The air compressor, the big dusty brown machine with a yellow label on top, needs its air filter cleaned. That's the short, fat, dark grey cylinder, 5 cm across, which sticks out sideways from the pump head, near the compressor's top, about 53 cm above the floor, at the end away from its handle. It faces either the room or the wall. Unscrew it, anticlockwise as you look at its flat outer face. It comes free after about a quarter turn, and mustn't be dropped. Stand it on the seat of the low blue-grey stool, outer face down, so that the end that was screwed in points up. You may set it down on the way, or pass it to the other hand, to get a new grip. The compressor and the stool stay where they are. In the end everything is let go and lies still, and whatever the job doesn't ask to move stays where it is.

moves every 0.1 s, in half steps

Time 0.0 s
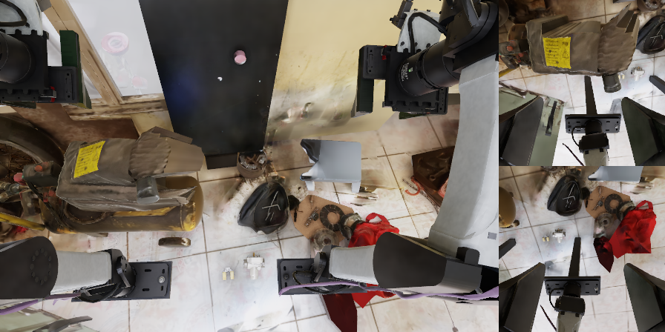C567 R561607326497591541600502503087 L423605322499589546600499505087

L507510496499498504500
L514522490496498507500
L536546477494494518500
L547556466494490528500
L558570457494484536500
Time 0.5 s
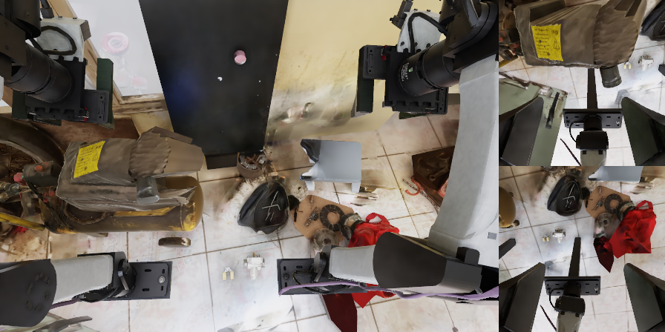C567 R561607326497591541600502503087 L432616317494593537600507501087

L554576458498476542500
L550586461497470546500
L549588464498468550500
L547588464499466549500
L547592464500466551500
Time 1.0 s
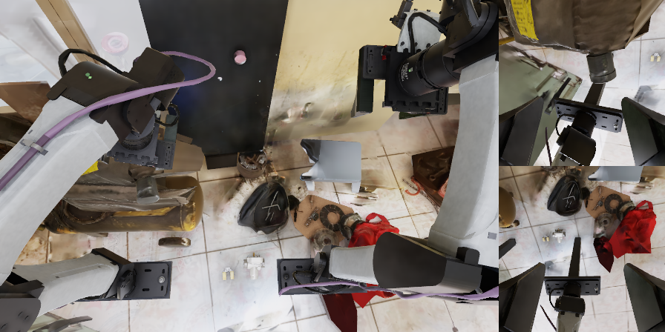C567 R561607326497591541600502503087 L448637307467590527594534503087

L543590463499466548500
L541582464500468545500
L524556472503472536500
L509536475503478530500
L491510480502484524500
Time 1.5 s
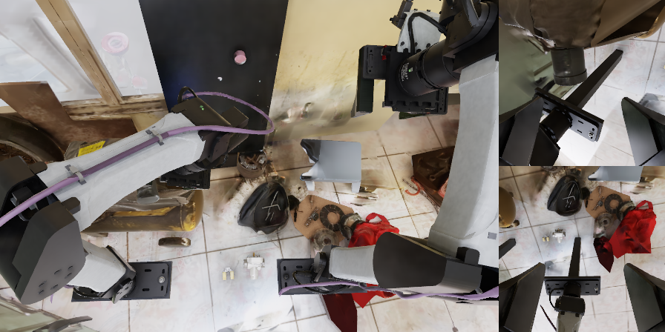C567 R561607326497591541600502503087 L459653303448583520585551513087

L479496482500490518500
L475488483498494517500
L474486484496498517500
L472486484494500518500
L471486482494500518500
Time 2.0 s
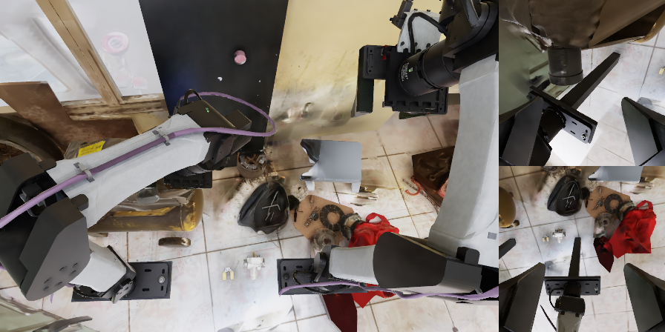C567 R561607326497591541600502503087 L459653303446582520584551518087

L473486482492502516500
L477488483491502514500
L482492484492502510500
L489496488494500508500
L494498493
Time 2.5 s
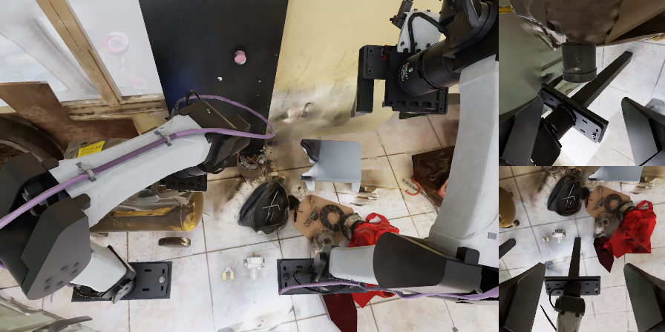C567 R561607326497591541600502503087 L456652301440578518580557516087

hold
hold
hold
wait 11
L491520496498500511500
L477540491495498522500
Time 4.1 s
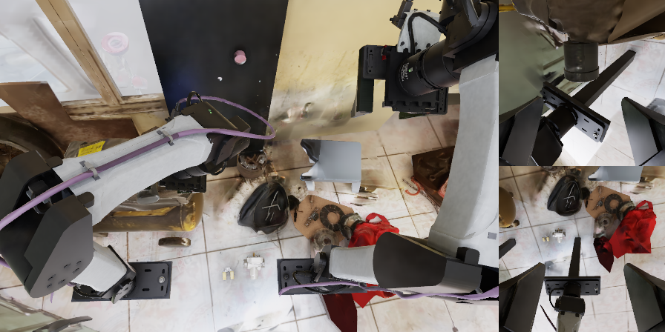C567 R561607326497591541600502503087 L456653300438577517579560515087

L464554488491498531500
L461556491491498531500
L473540500498500519500
L477532506501500514491
L477528508503500512491
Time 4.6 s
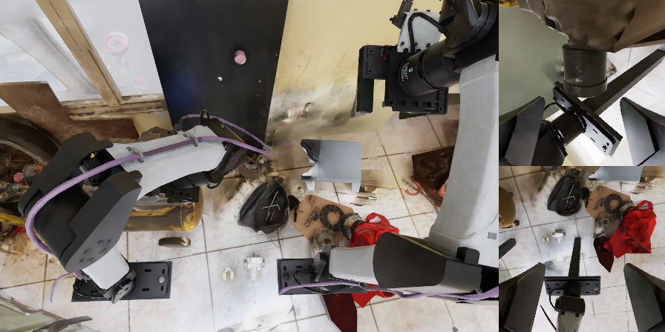C567 R561607326497591541600502503087 L450660298426567511568573510081

L477528506501500512494
L480524503500500510500
L481520505502500508500
L480520503502500508500
L478520501500498508500
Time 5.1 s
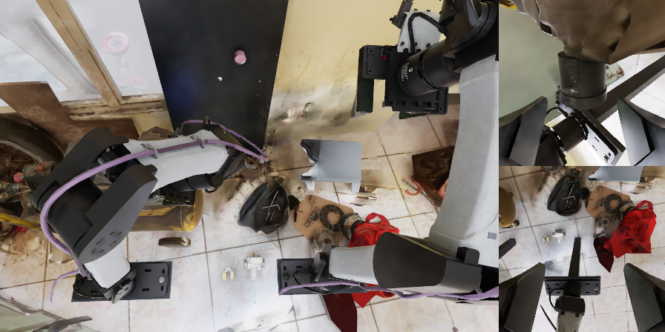C567 R561607326497591541600502503087 L448664297423562511563577508078

L476520502498498509500
L476520502500498508500
L482516502501498506500
L486512501
L488508503
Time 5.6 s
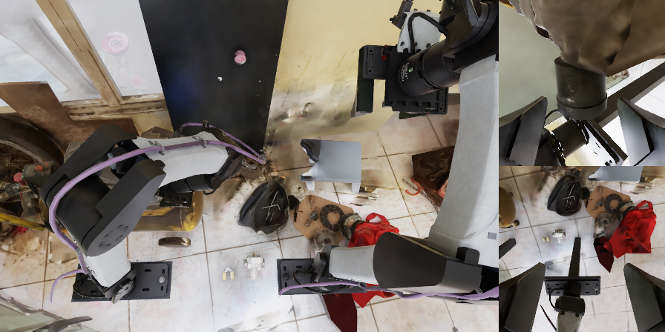C567 R561607326497591541600502503087 L446665297420560510561579507078

L488508503
L488506503
L488508501
L492506500
L496504501
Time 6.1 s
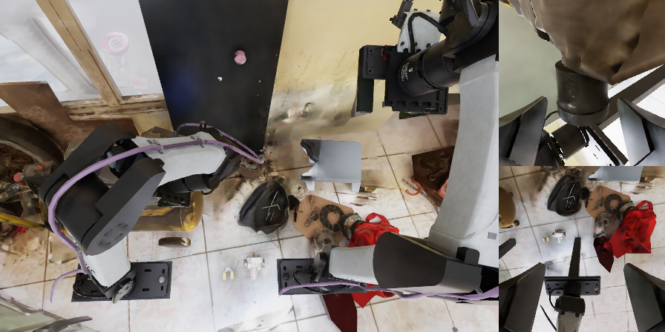C567 R561607326497591541600502503087 L445666297420559510560580508078

hold
hold
hold
hold
hold
L500500500498500500460
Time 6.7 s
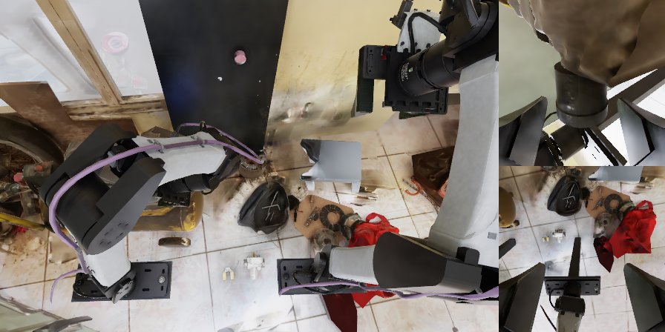C567 R561607326497591541600502503087 L445666298420559510560580509070

L500500500498500500460
L500500500500500500460
L500498500500500500460
L500498500498500500460
L500498500498500500460
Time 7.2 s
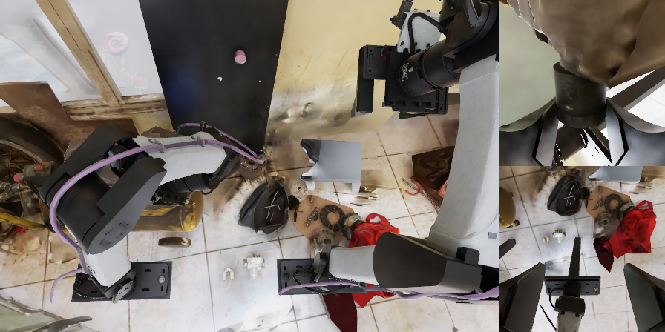C567 R561607326497591541600502503087 L445666298420559510560580509048

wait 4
L500498500502500491490
L500500500505498485490
L502500500510496471490
L502502500513494458490
L504502501515494451490
L504502501515494451490
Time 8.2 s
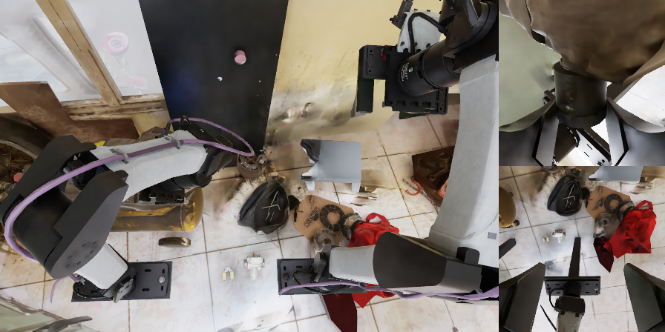C567 R561607326497591541600502503087 L445667298432573511574566516048

L504502501516496453490
L504502499516496453490
L504500501518498453490
L502500501516498453490
L502498500516498453490
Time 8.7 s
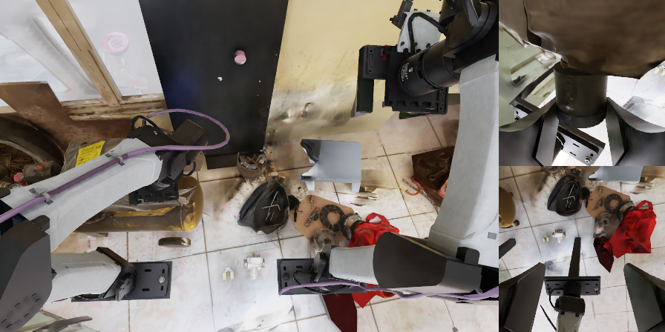C567 R561607326497591541600502503087 L446667298458589516589537526048

L502498500516498455490
L502498500516500457490
L502498500516500457490
L502496500516500457490
L502496500519500458490
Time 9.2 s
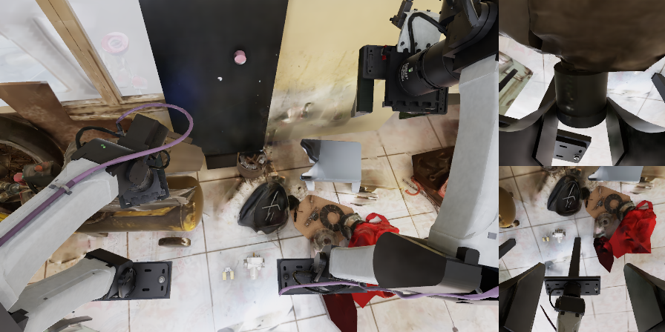C567 R561607326497591541600502503087 L447667298487596523594505533048

L501496498519500458490
L501496498519500458490
L501494496519498458490
L503494493519498460490
L503494493519498460490
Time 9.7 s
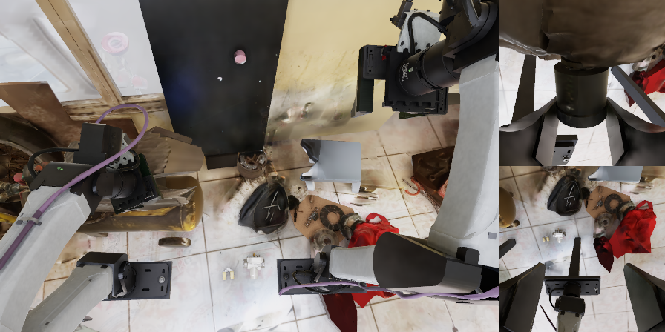C567 R561607326497591541600502503087 L448667298515593533589473536048

L503494493519498460490
L501494496522498462490
L501494494522498464490
L502494489519500475490
L504496483513502485490
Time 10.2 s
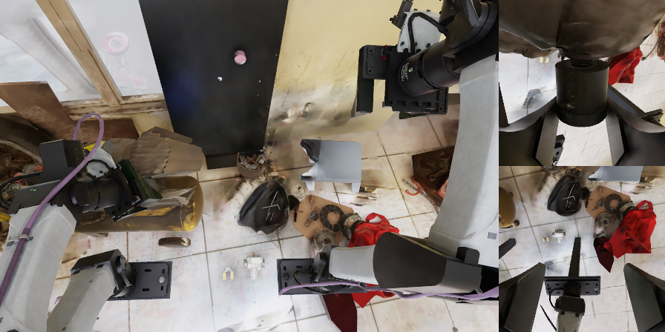C567 R561607326497591541600502503087 L449666296538583542576447537048

L501498485509504496490
L501500487508504500490
L507496494511506502490
L511490502515508501490
L510490506514508499490
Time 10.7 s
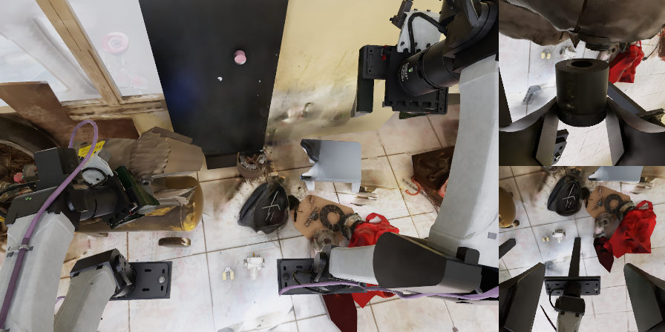C567 R561607326497591541600502503087 L448667293536584541576448540048

L510490508514508497490
L510492508514508497490
L511492510514508497490
L509490510514508497490
L509490512514508497490
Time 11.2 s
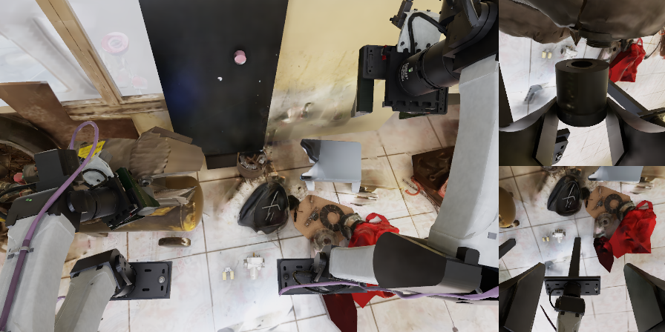C567 R561607326497591541600502503087 L448667292536584541576448539048

L509488512514506497490
L509492510509504496490
L506494509508504498490
L502496510506502499490
L500496508
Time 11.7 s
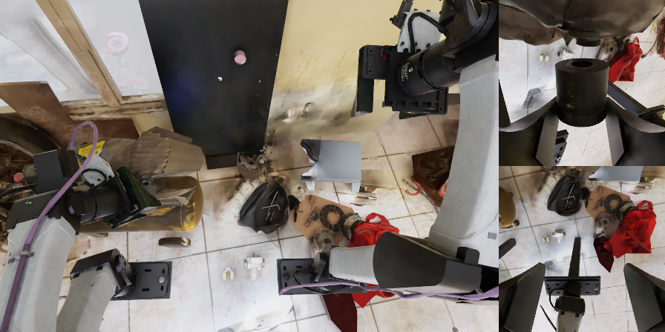C567 R561607326497591541600502503087 L449666293538582543576446535048

L499498506
L499500504
hold
hold
hold
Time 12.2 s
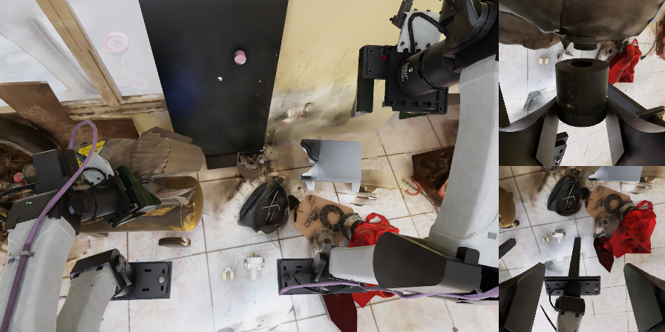C567 R561607326497591541600502503087 L449666294538581545576445534048

hold
R497508505499498502500 L507492503
R496516509497498505500 L514482507
R490536519493494512500 L539462517499500502490
R483554531488492519500 L554444530498496509490
R477572542485488524500 L578434551502494516490
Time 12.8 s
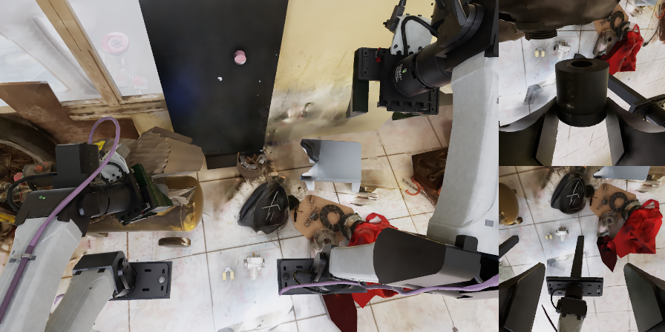C567 R559612328493592538600506504087 L458662294542582539580446527048

R475580549484486528500 L590434569503488522490
R473580550487484530500 L596462584514490517490
R471578550487484532500 L594486601528492512490
R468576549487484534500 L592508610546502501490
R468578549487484534500 L597510621560512492490
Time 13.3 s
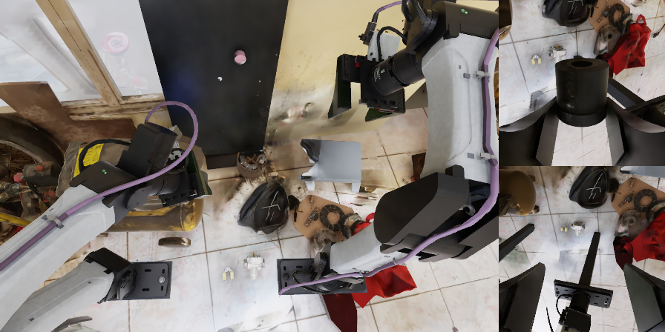C567 R556628337475593526597523509087 L480661302542582538586451511048

R466578547486484534500 L605514623569524486490
R467578545486484534500 L611520622570530483490
R467578543484484537500 L620512624576538482490
R467574543486484536500 L626502624579542479490
R467568543488486536495 L632494621583546476490
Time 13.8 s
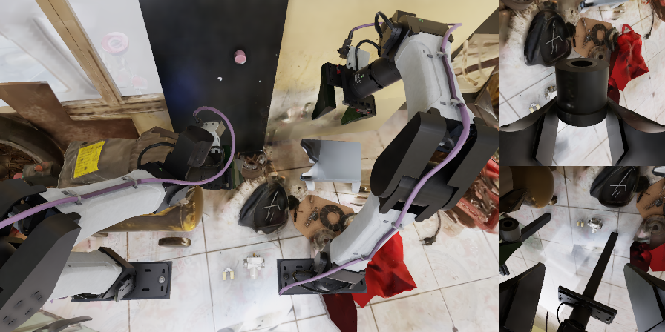C567 R551647346458590512590541513086 L499674317557567547582447477048

R467560543490486535495 L636488616582550472490
R466554537491488533495 L645476618583552470490
R464552529491488531500 L652462622587554467490
R462550515492490527500 L651460616586554465490
R460546505493492524500 L642468604583554468490
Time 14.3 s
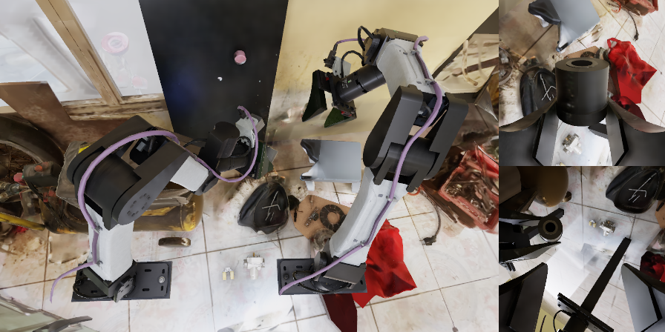C567 R548660352445584503583554514081 L523683334579543544561454435048

R460540495496494519495 L614470580568544474490
R455540484494494518495 L590470559557534478490
R458536479493494514500 L558462536541522484490
R463524482495494512500 L539466524530512489490
R470514487495496512500 L522472515520506491490
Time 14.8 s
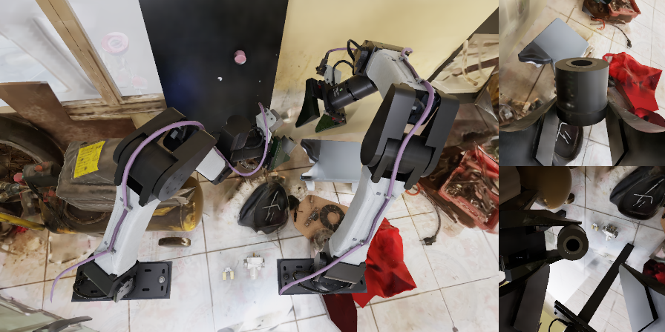C567 R545667352442582503581557516077 L534682341589527536544466417048

R474506488495498512500 L518478516515502492490
R476500487493498512500 L516480517513502493490
R477500483492498510500 L516482517513500493490
R477500483490498511500 L514486515511500495490
R477500483490498511500 L509492510507500496490
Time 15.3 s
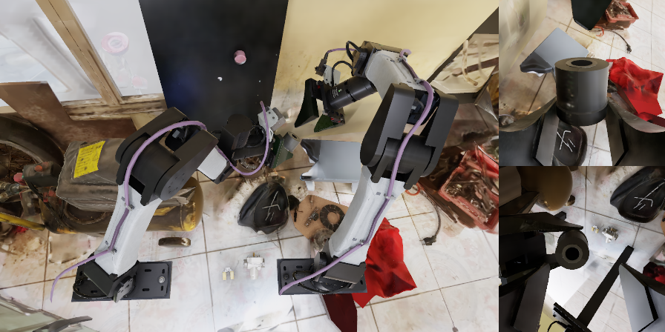C567 R544667352441581503580558517077 L536680342590523536542469415048

R480500484492498508500 L503496505
R484500483491498506500 L501500504
R490502484491500504500
R497502486492500502500
R500504490
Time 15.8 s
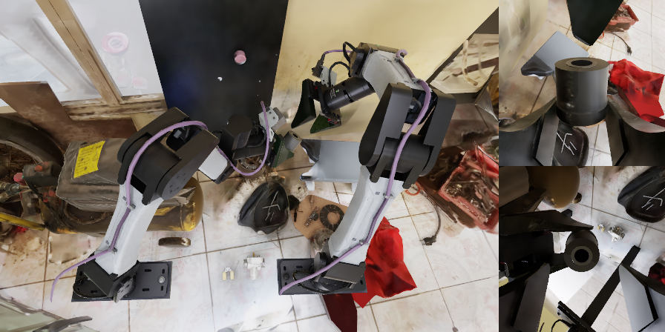C567 R542667351438579501578561516077 L537680342591521536542470414048

R501502494
hold
hold
hold
hold
R490516492
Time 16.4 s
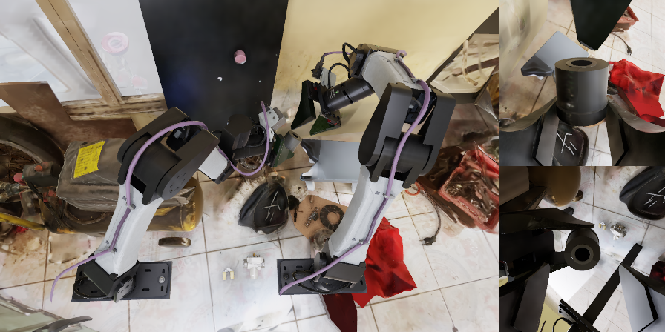C567 R541667350438579499578561515077 L537680343591521536542470414048

R480528484
R478526487
R480516503512502497500
R485506516518504496500
R488504517519506495500
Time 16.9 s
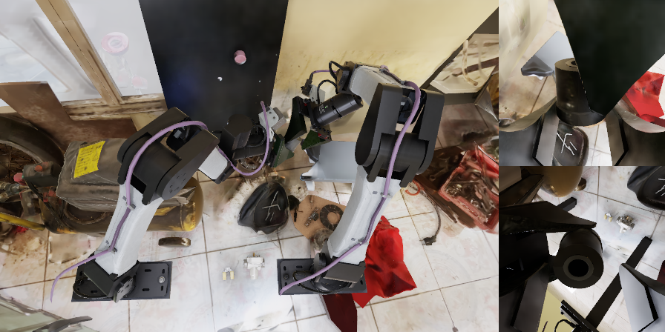C567 R537676342438578492577563511077 L537680343591521536542470414048

R491490523522504497500
R492482527522504497492
R494478528522504497492
R493480524522504497495
R492482520520502497500
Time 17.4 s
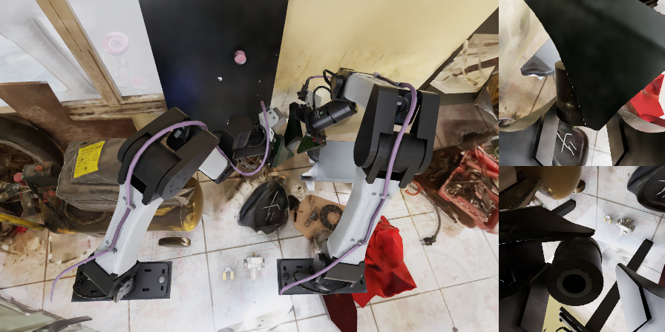C567 R535679341438578494577562511069 L537680342591521536541470414048

R492480520520502497500
R492478520518502498500
R494474520516502498500
R496472519516502498500
R498470519516502498500
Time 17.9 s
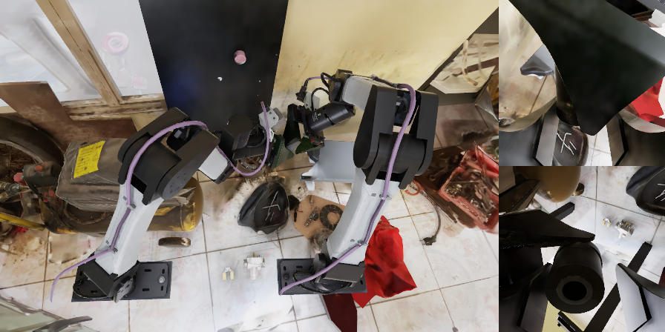C567 R534681341438578495578562512069 L537680342591522536541470414048

R498470519516502498500
R498470519514500499500
R500472518512500499500
R500482516510502498500
R501490512506502499500
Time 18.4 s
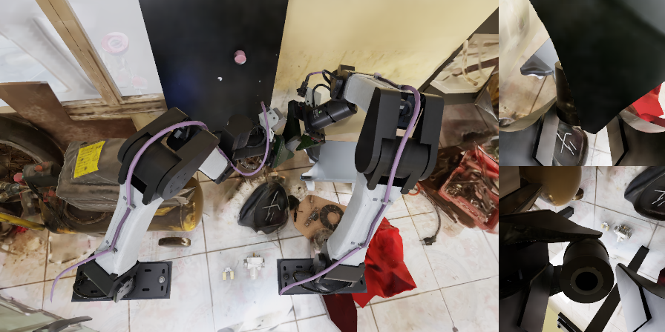C567 R534677343439579499578561515069 L537680342591522536541470414048

R502496510
R502500508
R501500506
R503500503
R503500503
R501500504
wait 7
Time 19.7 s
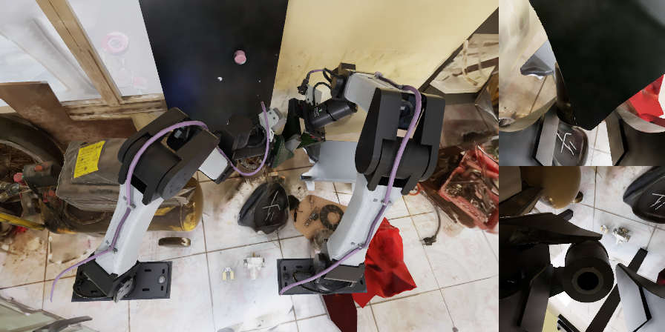C567 R534677344439579501578560515069 L537680342591522536541470414048

hold
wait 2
R502502500500500500460
R502502500500500500460
R502502500500500500460
R495498497499500502460
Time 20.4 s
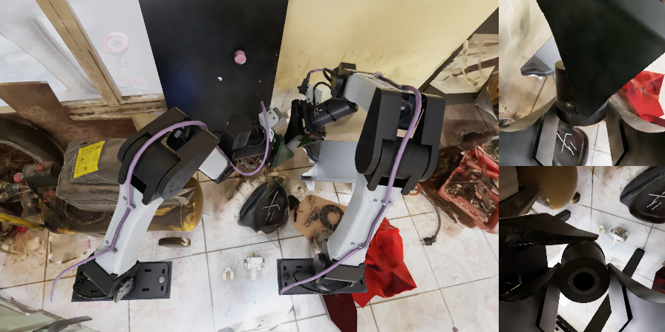C567 R535677344440580501579559516048 L537680342591521536541470414048

R495498497499500502460
R497498497499500502460
R497498497
R497498497
R497498497
R497498497
R497498497
R497498497
R497498497
R497498497
R497498497
R497498497
R497500497
R497500497
R497500497
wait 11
L500500500498500500533
L500500500498500500533
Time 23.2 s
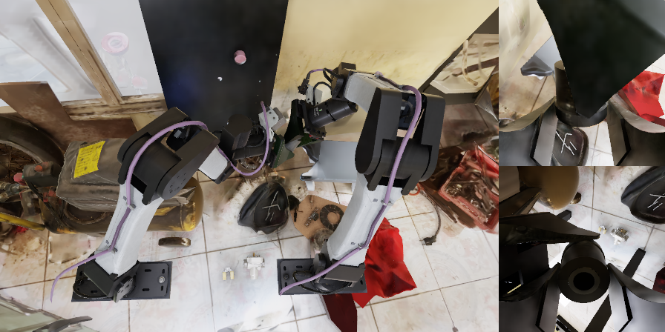C567 R534676344438578501578561516048 L537680342591522536542470414065

L500500500500500500529
R508508500501500494490 L500494502
R513510501500500490490 L500492502
R513510501500500490490 L500492502
R513510501500500490490 L500492502
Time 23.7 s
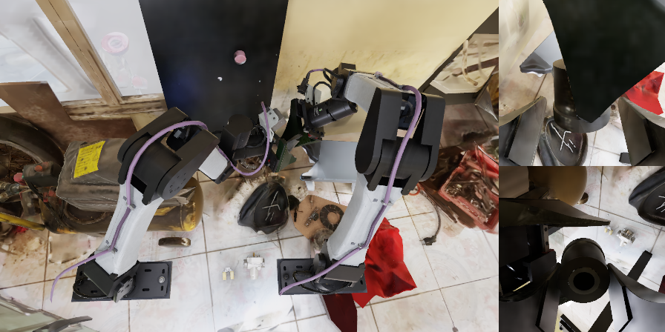C567 R533676344436577501576563515048 L537681342590523536542469414080

R511510502500500492490 L500492502
R509508502501500494490 L500494502
R518504508 L494488501
R529500511 L487484499
R560510527504502493490 L472474494
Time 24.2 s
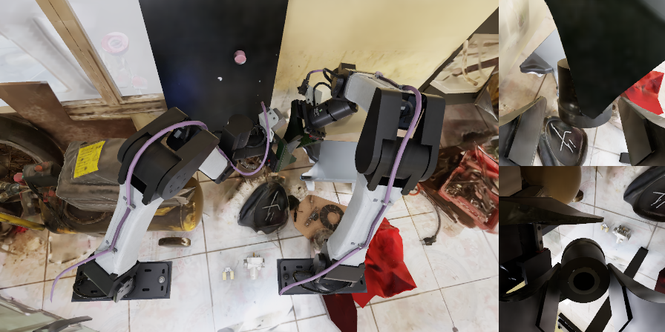C567 R535676343439579500578560515048 L536680342591523536542469414080

R588520543510504489490 L460464487
R622560555516508480490 L447454486502500500506
R637594556520510473490 L443450487502502500506
R644618560525510465490 L446450482500504500505
R647628572533510459490 L448456473499506502500
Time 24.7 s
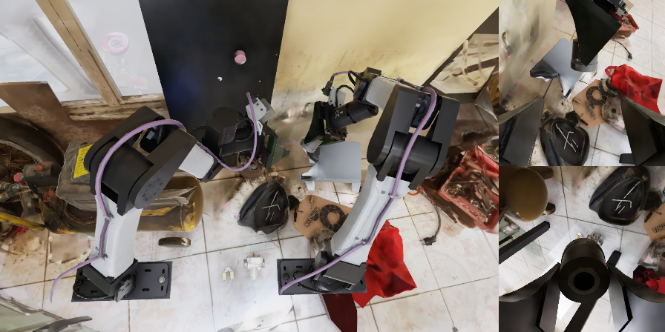C567 R556687351450586511587549512048 L528668342590519540544471415086

R650634577537510456490 L456472471495508505500
R654638576539510456490 L464486471493510506500
R656640576539512456490 L476506475493510506500
R660640577538512454490 L481522474492508508500
R661636579538512452490 L486528475492508508500
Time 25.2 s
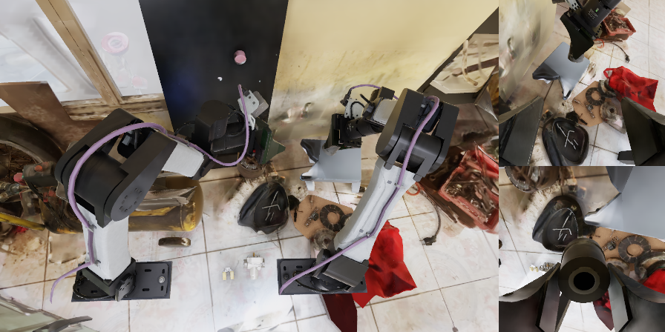C567 R580712360472592529596526509048 L524662342590518540543471415086

R662630583540512451490 L488524476493508506500
R648622586541510455490 L489520478495508505500
R635616585539508458490 L489520478495506505500
R601614570533504465490 L490516484495506505500
R571616555525502474490 L494506491
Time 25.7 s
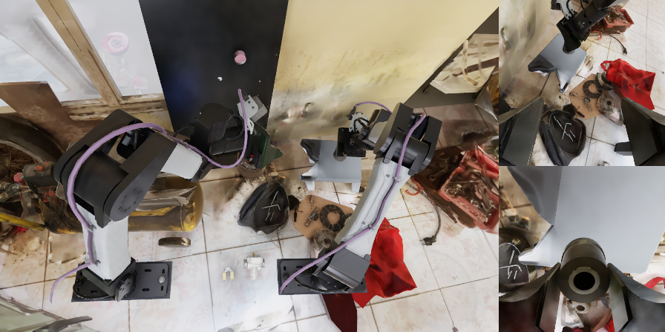C567 R598739367491591541600508504048 L523665339591521537542470414086

R549600540520500481490 L497500497
R541584533517500486490
R536556530515498486490
R537534532515498486490
R536518530516498488490
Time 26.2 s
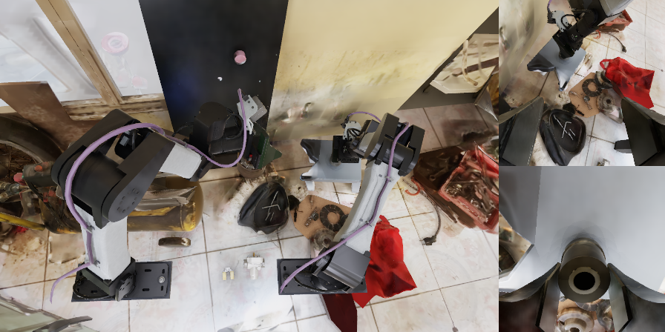C567 R600752369493590543600505504048 L523665339591522536541470414086

R533510527514498489490
R532510521512500489490
R528512516510500489490
R528514516510500489490
R528514516510500491490
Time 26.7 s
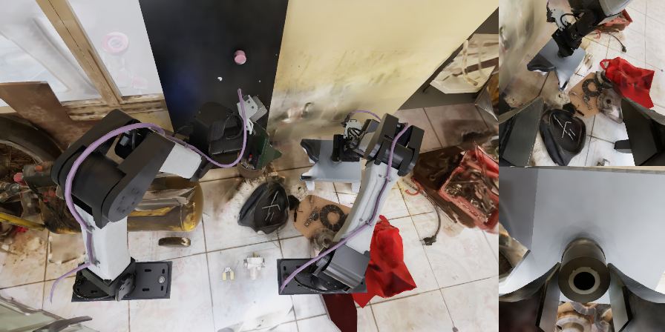C567 R601752370495589545600504504048 L523665339591522536541470414086

R524510513508500492490
R518504508507500494490
R512498507505500495490
R506498509
hold
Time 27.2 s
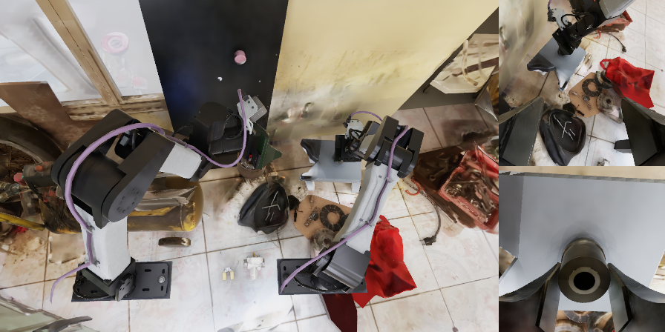C567 R604753372498587549600500504048 L523665339591522536541470414086

hold
hold
R497502497
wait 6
R498506499
R498512499
R500516498
R500516502
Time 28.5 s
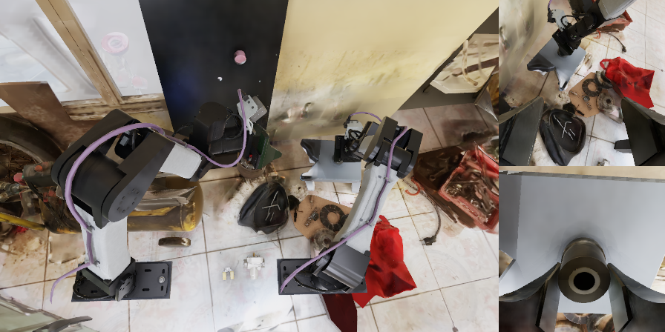C567 R604754372498587549600500504048 L523665339591522536541470414086

R500500500
R500500500
hold
hold
R499500496500500500533
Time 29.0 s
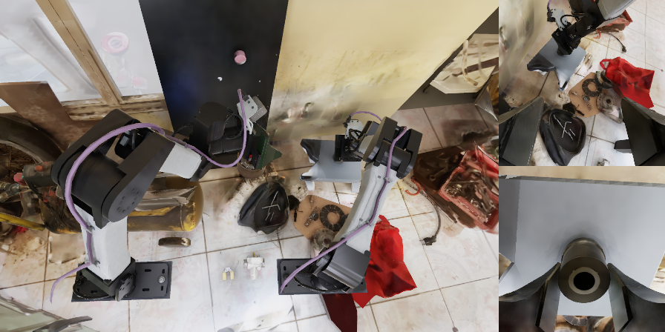C567 R604755373498587549600499504049 L523665339591522536541470414086

R499500496500500500533
R497500497500500500530
hold
hold
hold
hold
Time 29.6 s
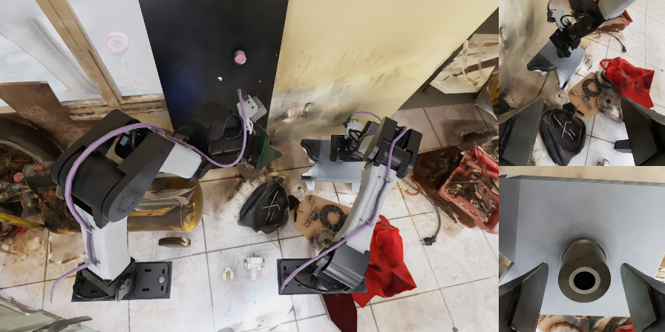C567 R604755372498587549600499504080 L523665339591522536541470414086

hold
hold
R503486503
R503474503
R503442505500500500506
